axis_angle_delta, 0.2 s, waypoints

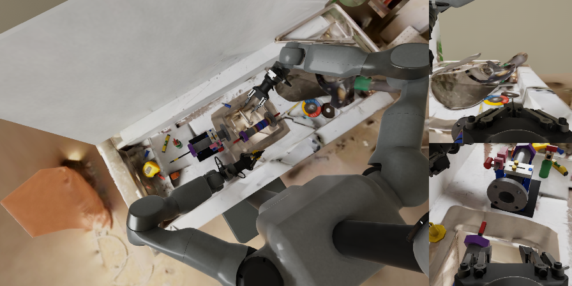R 469 -147 166, -17 62 -77, 96 27 0, 46. L 248 -87 175, 0 -99 -10, -100 0 0, 2. Camera 264 182 1069, 16 -9 -98, -52 -85 0

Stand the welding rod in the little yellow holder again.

right position: 0.0 0.0 0.0
left position: 0.0 0.0 -0.3; rotation: -0.08 -0.38 -0.92 0.2; gripper: 0.0
